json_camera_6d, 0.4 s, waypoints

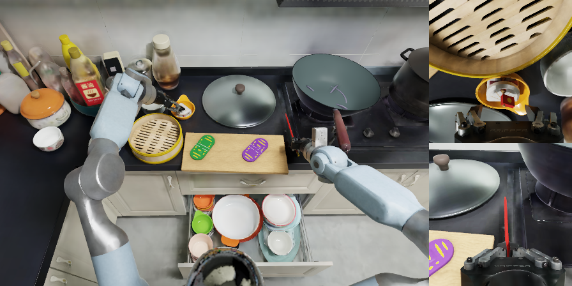R 321 -18 1041, -6 -25 97, 100 -5 4, 6. L -156 -165 1108, 45 6 89, -71 -58 40, 73. Camera 891, 0 -58 -82
{"right": {"position": [0.321, -0.018, 1.041], "rotation": [-0.040, -0.967, -0.250, 0.998, -0.053, 0.044], "gripper": 0.006}, "left": {"position": [-0.156, -0.165, 1.108], "rotation": [-0.540, 0.813, 0.220, -0.709, -0.579, 0.402], "gripper": 0.073}}

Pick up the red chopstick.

{"right": {"position": [0.321, -0.018, 1.041], "rotation": [-0.040, -0.967, -0.250, 0.998, -0.053, 0.044], "gripper": 0.000}, "left": {"position": [-0.170, -0.170, 1.073], "rotation": [-0.541, 0.813, 0.215, -0.709, -0.579, 0.404], "gripper": 0.074}}
